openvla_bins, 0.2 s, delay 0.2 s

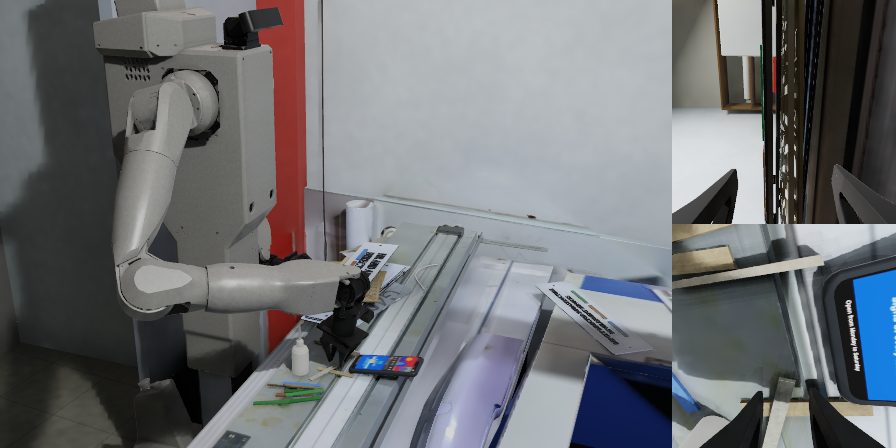R 3 317 1670, -14 86 49, 80 39 -45, 28. L -60 155 2106, 87 18 -45, -2 94 34, 57. Camera 896, 0 -94 -34

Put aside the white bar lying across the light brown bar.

128 130 129 127 129 128 78 140 129 123 128 127 128 164
